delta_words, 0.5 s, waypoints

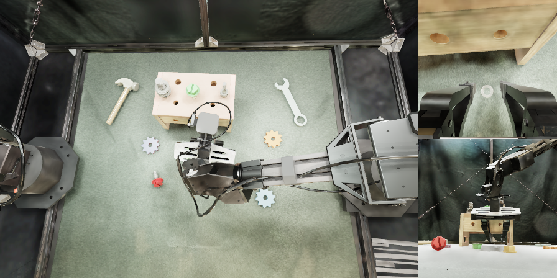R -29 618 152, 7 80 59, 99 2 -14, 31. L -379 384 66, 20 98 -1, 3 1 100, 49. Camera 645, -4 97 25, 100 5 0

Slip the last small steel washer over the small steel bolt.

R right 4 down 14 away 3 tipaway 0 open 1 L right 0 open 1
